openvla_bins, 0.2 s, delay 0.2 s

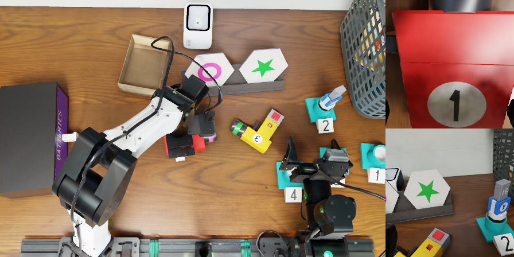R 277 34 754, 4 -91 40, 100 6 4, 98. L -40 22 899, -1 29 96, 17 94 -28, 95. Camera 900, 2 -33 -94

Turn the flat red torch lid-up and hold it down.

128 128 128 128 128 128 255 128 128 127 128 128 128 249
